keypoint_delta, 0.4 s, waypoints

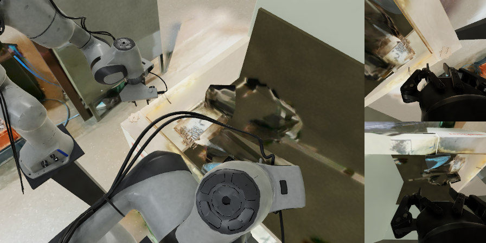R 172 572 187, 36 87 35, -69 0 72, 88. L -186 898 650, 2 100 2, -99 3 -14, 50. Camera 972, 0 85 52, 100 1 0

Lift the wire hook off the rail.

L577502570508499473482502517
